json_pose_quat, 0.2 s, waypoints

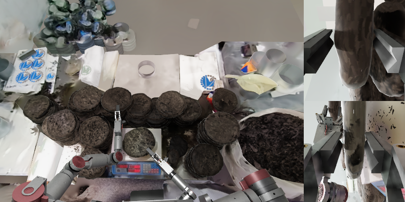R 320 1 255, 74 63 -21, -16 -14 -98, 28. L 622 202 272, 99 5 -16, -16 -1 -99, 50. Camera 13 -15 1502, 47 -1 -88, -5 -100 -1
{"right": {"position": [0.320, 0.001, 0.255], "rotation": [0.569, -0.707, 0.325, -0.265], "gripper": 0.028}, "left": {"position": [0.622, 0.202, 0.272], "rotation": [0.469, -0.552, 0.527, -0.445], "gripper": 0.050}}

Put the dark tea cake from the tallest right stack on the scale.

{"right": {"rotation": [0.569, -0.708, 0.324, -0.265], "gripper": 0.000}, "left": {"position": [0.621, 0.202, 0.269], "rotation": [0.468, -0.551, 0.529, -0.445], "gripper": 0.011}}
